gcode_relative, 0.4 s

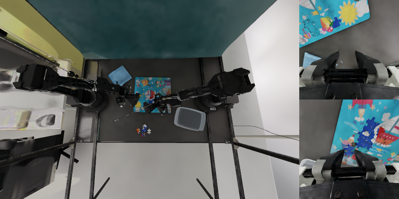R -53 -75 44, 0 -1 -100, 93 36 -1, 25. L 2 182 85, 0 0 -100, -92 40 0, 44. Camera -156 -10 807, 20 2 -98, 0 -100 -2

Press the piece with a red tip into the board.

T1 G91 G1 X38.9 Y-7.9 Z-12.6 A0.0 B-0.3 C-17.1 S18.2
T2 G91 G1 X-0.1 Y-0.1 Z0.0 A0.0 B0.0 C0.0 S44.4
